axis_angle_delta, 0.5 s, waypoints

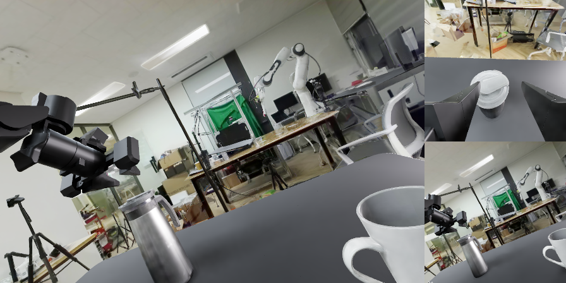R 575 71 293, 82 13 -56, 16 -99 0, 60. Camera 210 -305 278, 94 35 0, 32 -84 -44

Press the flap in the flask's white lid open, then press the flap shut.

position: -4.1 -0.8 3.4; rotation: 0.42 -0.76 0.50 0.4; gripper: 8.6
